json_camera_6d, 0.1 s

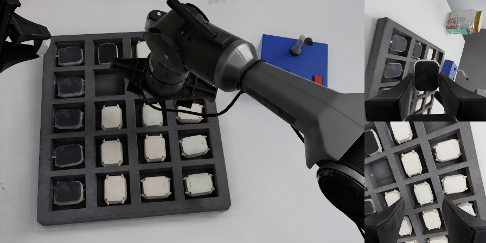R -38 -47 700, -16 24 96, 96 28 9, 52. L -237 -129 670, 63 -11 77, 59 -58 -56, 37. Camera 724, 5 -41 -91
{"right": {"position": [-0.038, -0.047, 0.700], "rotation": [0.245, -0.930, 0.274, 0.956, 0.278, 0.090], "gripper": 0.052}, "left": {"position": [-0.237, -0.129, 0.670], "rotation": [-0.506, -0.808, 0.302, 0.588, -0.580, -0.564], "gripper": 0.037}}

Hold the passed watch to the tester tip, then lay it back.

{"right": {"position": [0.009, -0.037, 0.665], "rotation": [0.414, -0.701, 0.581, 0.806, 0.579, 0.125], "gripper": 0.053}, "left": {"position": [-0.198, -0.136, 0.662], "rotation": [-0.537, -0.738, 0.409, 0.491, -0.668, -0.559], "gripper": 0.026}}
